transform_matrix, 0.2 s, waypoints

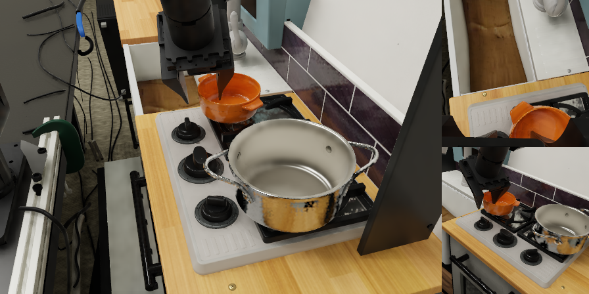R 305 41 61, 18 51 -84, 98 -18 10, 45. Camera 210 -445 343, 19 77 -61, 97 -24 0
matrix: 0.102 0.978 0.182 0.305 0.842 -0.183 0.508 0.041 0.530 0.101 -0.842 0.061; gripper: 0.045

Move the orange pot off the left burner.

matrix: 0.124 0.978 0.170 0.300 0.845 -0.194 0.499 0.040 0.521 0.082 -0.850 0.055
